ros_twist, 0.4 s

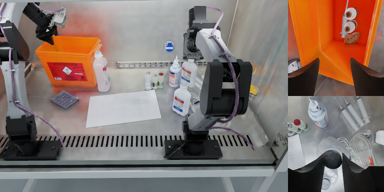R 296 -325 240, 76 -11 -64, -13 -99 2, 28. L 457 302 263, 32 -42 -85, -91 9 -39, 55. Camera -472 -128 681, 76 0 -64, 0 -100 -1

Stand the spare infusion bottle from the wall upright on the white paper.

right_twist: {linear: {x: 0.024, y: 0.117, z: 0.001}, angular: {x: 0.00, y: 0.02, z: 0.30}}
right_gripper: {position: 0.000}
left_twist: {linear: {x: 0.000, y: 0.000, z: 0.000}, angular: {x: 0.00, y: 0.00, z: 0.00}}
left_gripper: {position: 0.055}
